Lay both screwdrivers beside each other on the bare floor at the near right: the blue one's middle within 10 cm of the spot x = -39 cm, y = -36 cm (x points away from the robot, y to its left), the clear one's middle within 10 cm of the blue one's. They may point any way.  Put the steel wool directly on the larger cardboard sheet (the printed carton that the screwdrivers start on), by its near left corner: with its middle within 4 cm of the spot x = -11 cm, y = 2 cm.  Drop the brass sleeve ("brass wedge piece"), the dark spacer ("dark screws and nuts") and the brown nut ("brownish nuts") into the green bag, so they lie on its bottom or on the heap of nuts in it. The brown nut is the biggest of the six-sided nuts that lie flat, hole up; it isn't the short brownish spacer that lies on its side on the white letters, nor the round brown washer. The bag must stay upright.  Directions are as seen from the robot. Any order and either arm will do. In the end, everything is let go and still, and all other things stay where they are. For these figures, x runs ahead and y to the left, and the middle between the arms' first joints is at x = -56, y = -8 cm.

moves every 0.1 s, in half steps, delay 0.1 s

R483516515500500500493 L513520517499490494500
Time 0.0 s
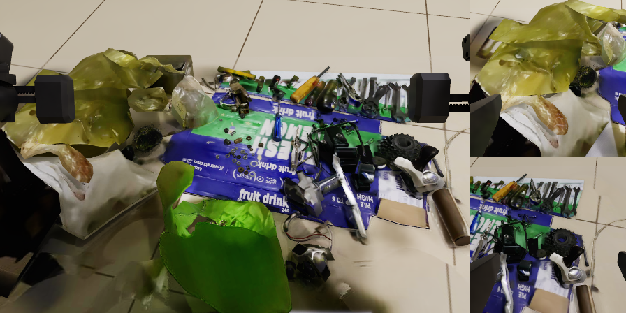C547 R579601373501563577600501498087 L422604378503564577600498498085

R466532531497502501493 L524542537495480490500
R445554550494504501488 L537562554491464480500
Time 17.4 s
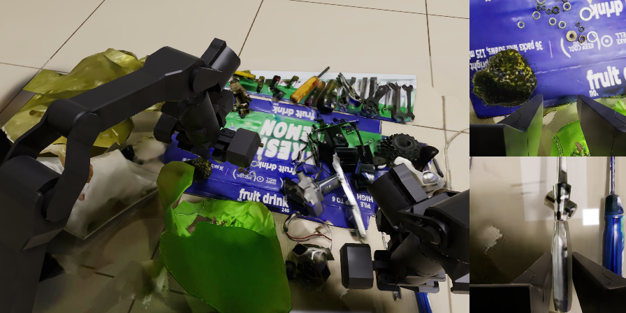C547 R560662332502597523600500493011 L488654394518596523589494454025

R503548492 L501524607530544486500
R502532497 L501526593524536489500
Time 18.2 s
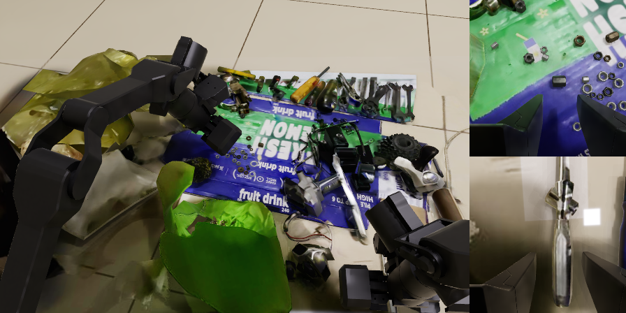C547 R561671330501597523600500493032 L488664421540586533567497426025

hold
hold
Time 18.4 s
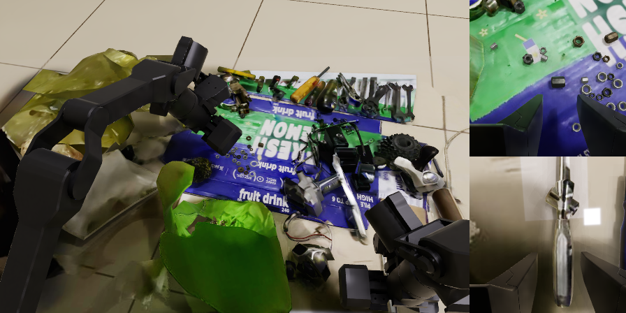C547 R561671330501597523600500493031 L489664421540585533566497425025

hold
R498470503 L510518506500496500500
R495442508 L518532516501490498500
R486412522508486503500 L520540517500492500500
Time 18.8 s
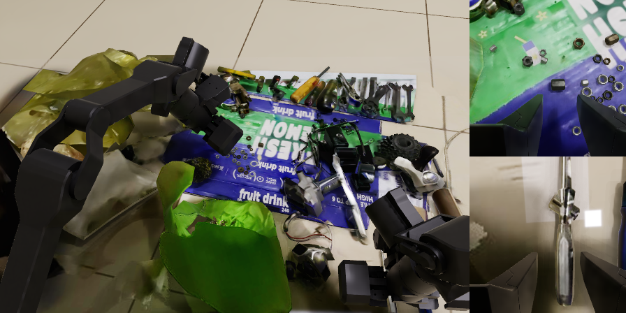C547 R561667331501597523600501493031 L490666422540585534567498426025

R483400532514472504500 L518536516
R470424552523456505495 L511524512
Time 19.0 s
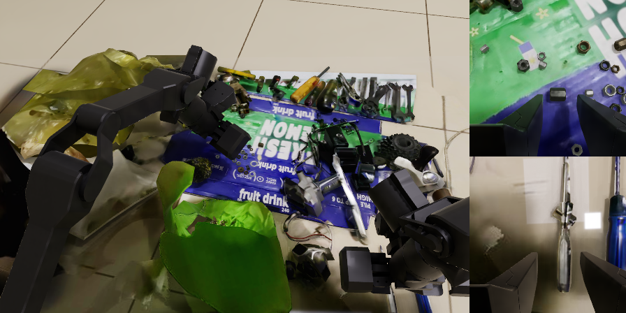C547 R559658333499597526600502498031 L492670423539585535570497428025

R461456565525450506495 L507516507
R457480572527448505495 L505510503500498500475
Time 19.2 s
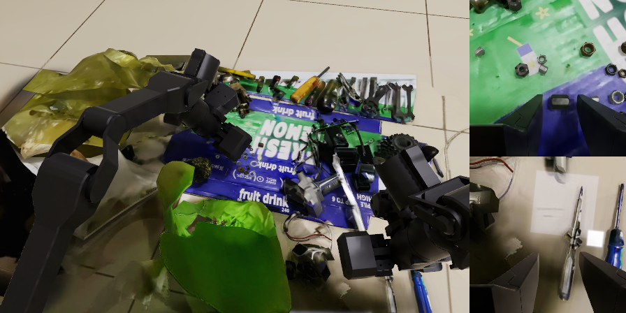C547 R556652339492594533599503514026 L493672424539585535570497428025

R456490574526450507500 L503504502502498501475
R456494569525452506500 L502502501500500500488
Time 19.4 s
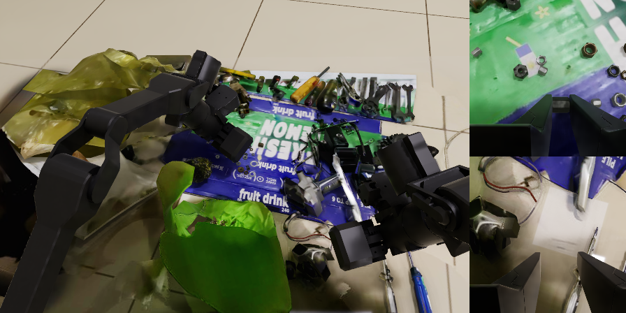C547 R553650344485591538596504528027 L493673424539585535570497428012

R457492568523456505500 L498504499500500500491
R468492555517470503500 L500500500500500500491
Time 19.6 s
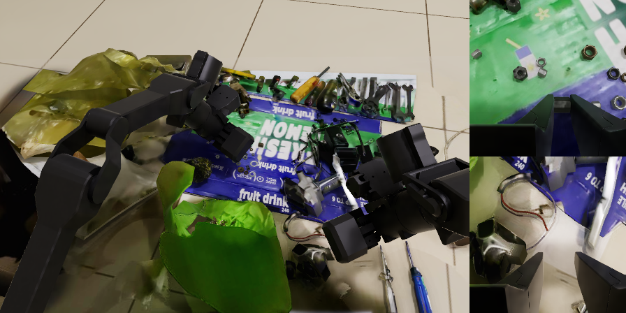C547 R548650353474586543588503547023 L493673425539585535570498429010

R476496542511480502500 L498504499499500502491
R488500519503492502500
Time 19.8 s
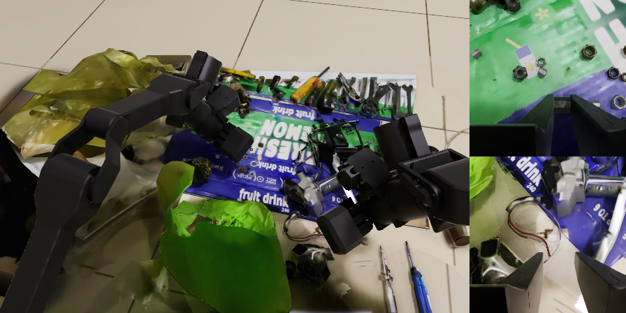C547 R545649357469584545583501556023 L493673425539585535570498429010

R497500505
hold
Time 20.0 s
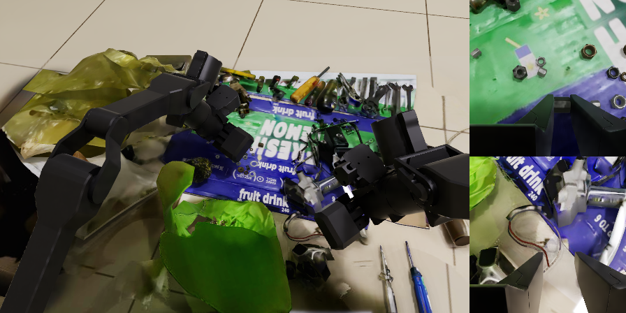C547 R544649360467583545581501558023 L493673425539585535570498429010

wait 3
L500474496
L498448492
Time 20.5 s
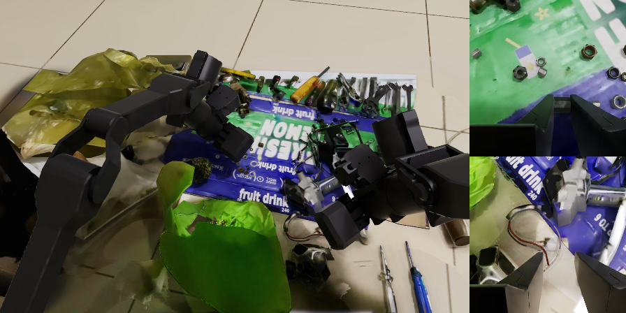C547 R544649360467583545581501558023 L493673425539585535570498429010

L499414468498498503491
L500392451493498507491
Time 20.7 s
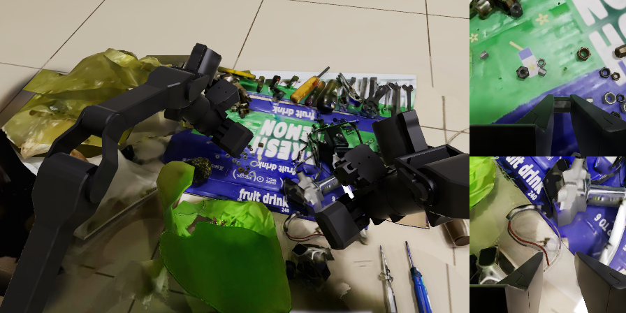C547 R544649360467583545581501558023 L493669424538586535570498429010

L502422407481496519491
L498456376470494529491
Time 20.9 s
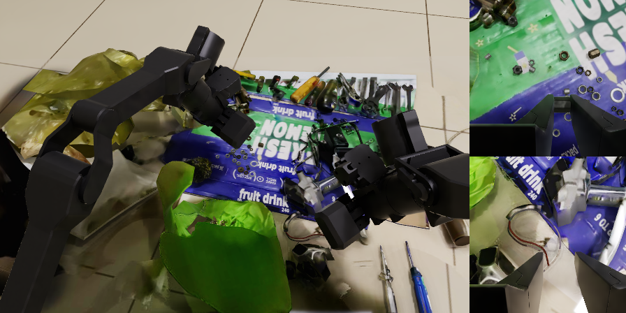C547 R544649360467583545581501558023 L493656417534588532571498429010

L501490356463494533491
L497500354462492535491
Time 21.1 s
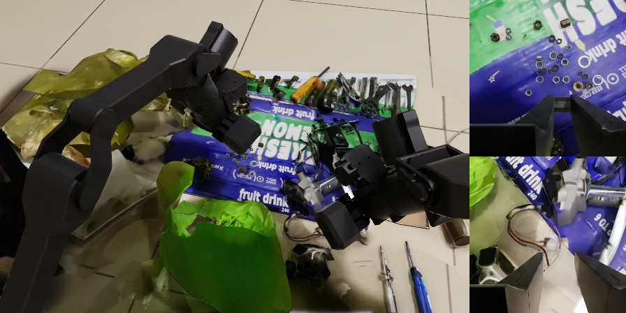C547 R544649360467583545581501558023 L493653408526593525572499430010

L499510362464494531491
L498518371467494529491
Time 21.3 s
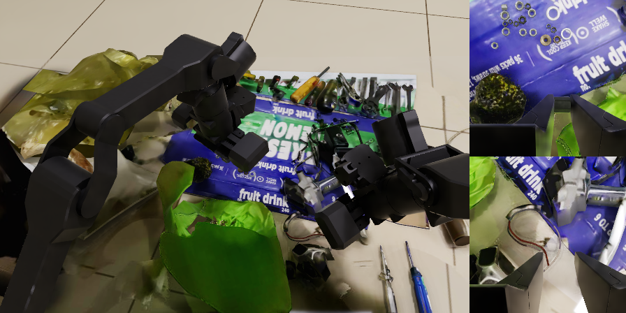C547 R544649360467583545581501558023 L493653389511599510574499433010

L501534401480496516491
L503546428494498506491
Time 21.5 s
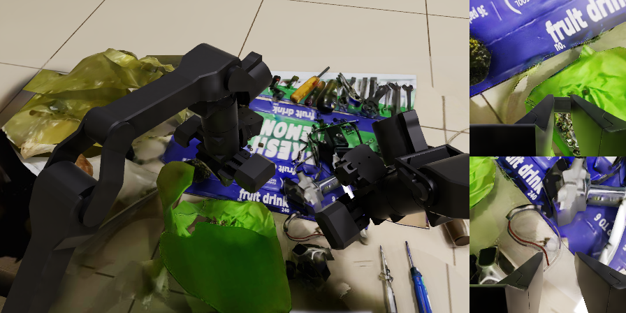C547 R544649360467583545581501558023 L492654379503600501575498433010

L503546462
L501538479
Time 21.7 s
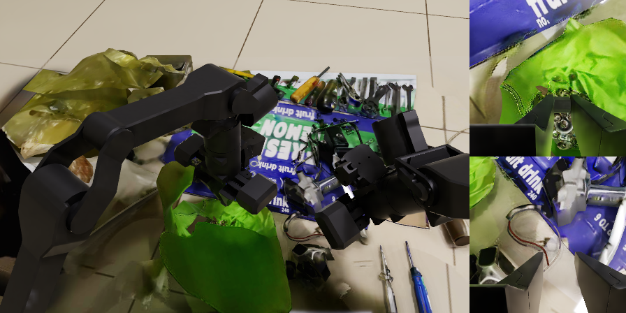C547 R544649360467583545581501558023 L492660370500600499575499434010

L502520494500500500517
L499508497500500500517
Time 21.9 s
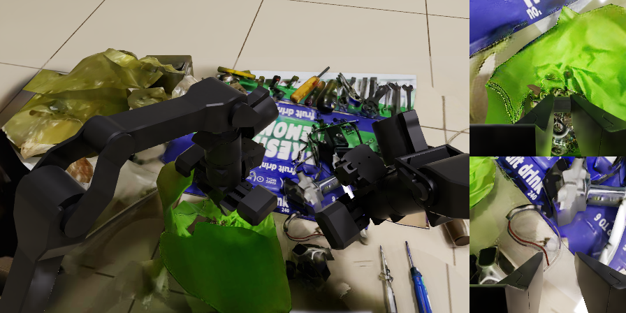C547 R544649360467583545581501558023 L492663369500600499575499434010

L502500501500500500515
hold
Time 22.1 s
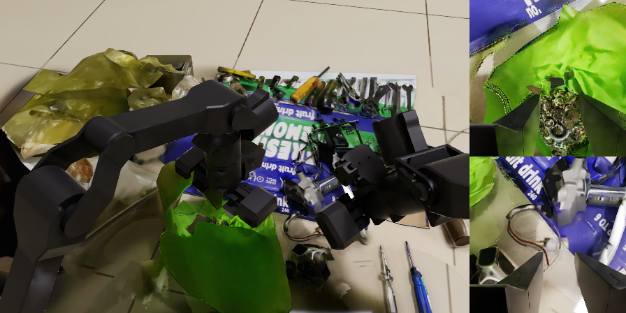C547 R544649360467583545581501558023 L492663368500600499575499434028

hold
hold
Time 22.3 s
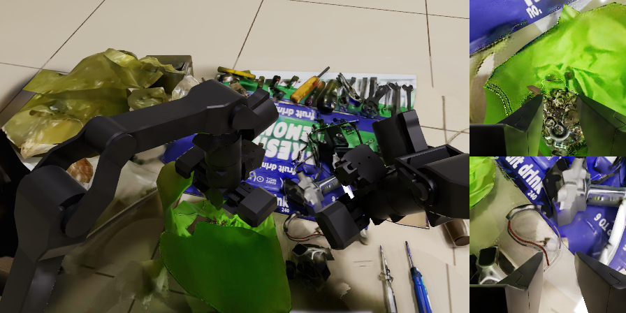C547 R544649360467583545581501558023 L492663369500600499575499434024

hold
hold
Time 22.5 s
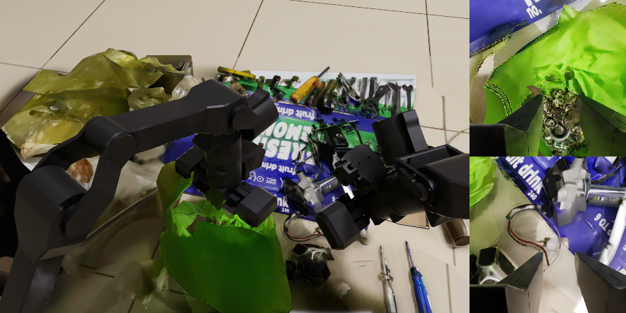C547 R544649360467583545581501558023 L492663369500600499575499434024

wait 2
R484502525 L496468500
R469504549 L495436497
R451506582 L462406497502496497500
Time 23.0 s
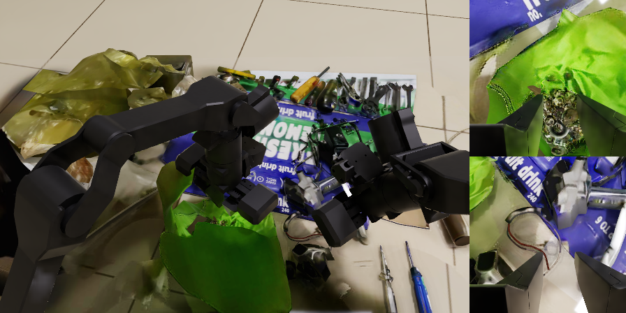C547 R543650361467583544581502558023 L493662369500600499575499434024

R441510602 L432396500505492496500
R434510617 L391424505515476491500
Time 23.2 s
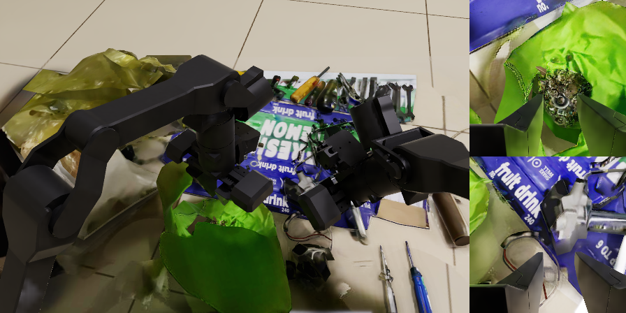C547 R537651372467583544581502558023 L488650369501600500577499436024

R432508620 L367456504525464487500
R432512620 L358482505530454486500
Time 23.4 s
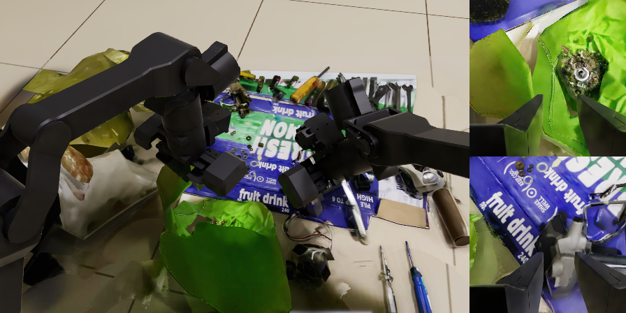C547 R530652383467583544581501558023 L476642369504600506582500443024

R431514617 L359484506533452485500
R435518610 L373486503528458485500
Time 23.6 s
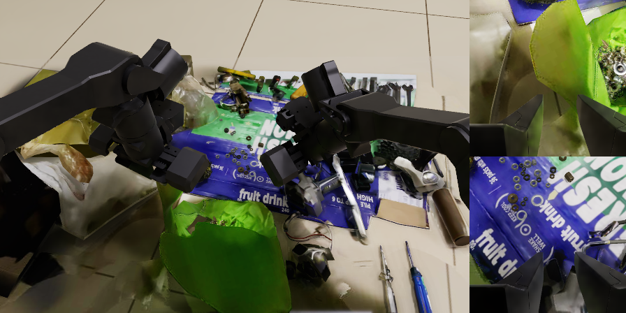C547 R523654395467583544581502558023 L462640369507598518590501457024

R438518605 L384486505525466487500
R450520587 L408490504517476492500
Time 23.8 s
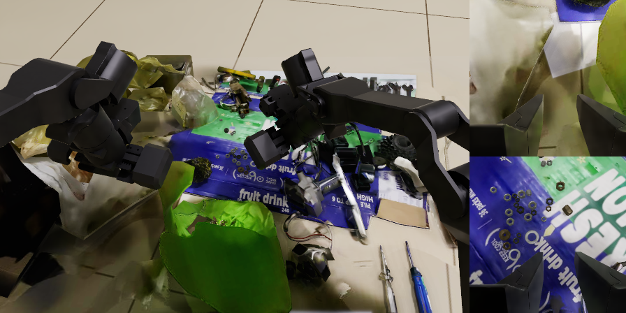C547 R517656407467583544581502558023 L449639370508596528596500471024

R460524572 L431492501510484495500
R472522548 L465496499505494496500
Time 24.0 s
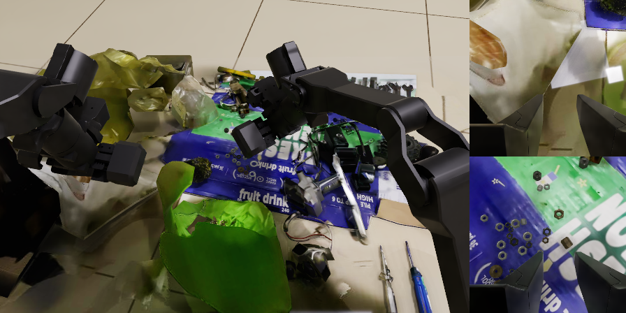C547 R512658415467583544581502558023 L440638370509594534598499479024

R480520535 L488498500
R489510517
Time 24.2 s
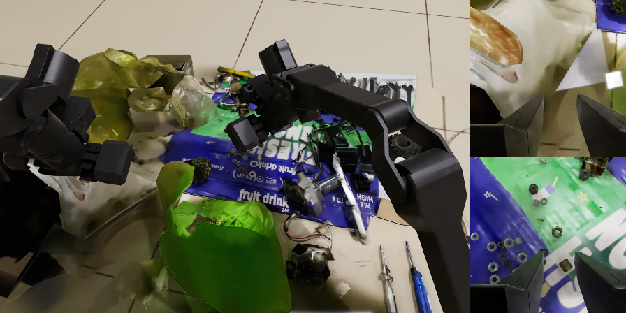C547 R510661419467584544581502558023 L437638370509593536598498480024

R497502505
hold
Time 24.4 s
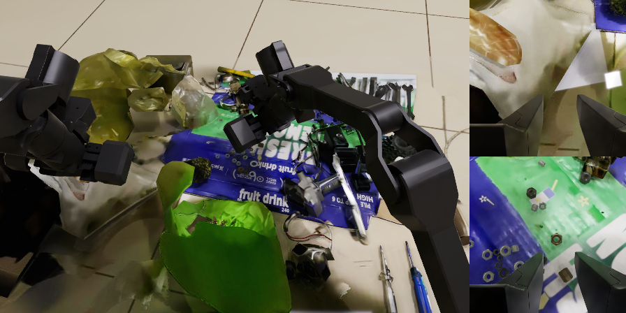C547 R509662421467584544581502558023 L437638370509593536598498480024

hold
hold
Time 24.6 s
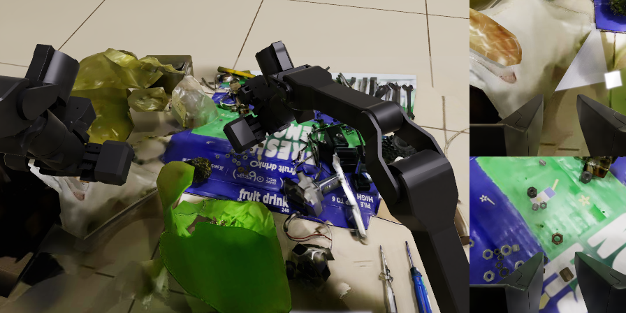C547 R509662420467584544581502558023 L437638370509593536598498480024

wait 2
R493516512502504501500
R483532523502508501500
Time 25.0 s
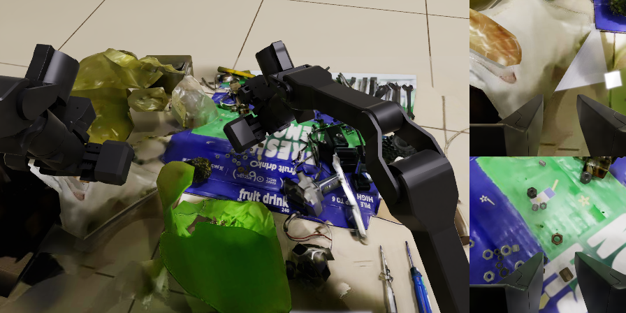C547 R509662421467583544582502558023 L437638370509593536598498480024

R482540524502508501500
R487536520
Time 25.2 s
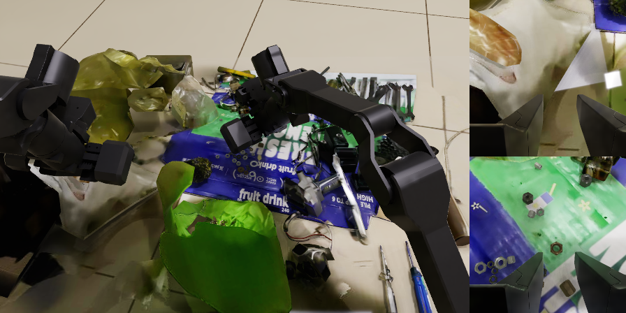C547 R507666423468583546583501555023 L437638370509593536598498480024

R490522515
R494514510
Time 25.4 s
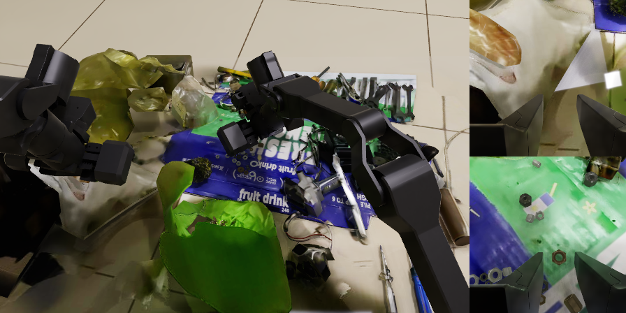C547 R506669425469583546584501555023 L437638370510593536598498480024

R497506505500500500477
R499506502500500500477
